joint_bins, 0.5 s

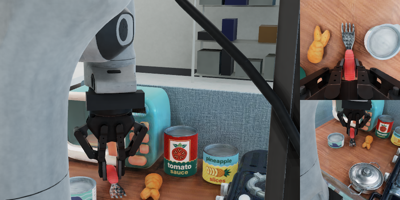R joints 12 9 0 -166 4 174 109, 325 64 34, -1 0 -100, -56 83 1, 19. Camera -272 -252 332, 90 36 -24, 37 -93 0

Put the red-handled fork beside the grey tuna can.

128 128 128 128 128 128 128 0
